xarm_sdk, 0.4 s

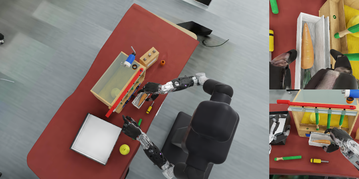R 391 -75 95, 47 42 -77, 88 -18 44, 64, tips 20 -5 141, 23 82 146, 4 36 87, -12 31 84, -31 30 83. L 426 101 192, 76 -60 -24, 44 22 87, 34, tips 14 16 140, 13 73 146, 15 37 84, 30 31 80, 47 27 75. Camera 324 192 1409, 10 -21 -97, -91 -42 0
right.set_servo_cartesian([390.9, -75.3, 95.1, 150.5, -27.2, 92.7])
right.set_gripper_position(531)
right.move_thumb(19.7, -5.4, 141.1)
right.move_index(23.1, 81.6, 146.4)
right.move_middle(4.2, 36.0, 87.4)
right.move_ring(-12.2, 30.9, 84.3)
right.move_little(-30.7, 30.2, 82.5)
left.set_servo_cartesian([425.8, 100.8, 192.2, 105.5, 25.7, 58.8])
left.set_gripper_position(282)
left.move_thumb(13.7, 15.9, 140.5)
left.move_index(12.8, 73.4, 146.5)
left.move_middle(14.5, 37.0, 84.0)
left.move_ring(29.7, 30.7, 79.9)
left.move_little(46.6, 26.9, 74.9)

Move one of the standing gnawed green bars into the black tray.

right.set_servo_cartesian([349.9, -176.8, 85.5, 150.1, -29.4, 90.2])
right.set_gripper_position(142)
right.move_thumb(19.7, -5.7, 141.0)
right.move_index(23.2, 82.1, 146.4)
left.set_servo_cartesian([401.4, 79.6, 157.6, 98.3, 51.0, 39.4])
left.set_gripper_position(346)
left.move_thumb(13.7, 16.6, 140.4)
